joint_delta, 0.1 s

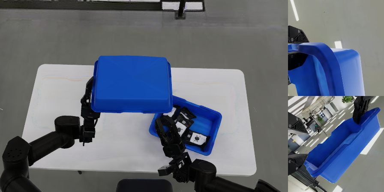R joints -22 -56 72 -120 16 6 -57, 417 -76 290, 82 41 41, 0 -71 71, 42. L joints 116 127 80 -86 6 -45 79, 534 200 402, 69 -18 70, 3 -96 -28, 14. Camera 44 -16 1341, 41 2 -91, 3 -100 0

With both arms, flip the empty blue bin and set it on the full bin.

R512467525439554601547486 L523525526528497528473486
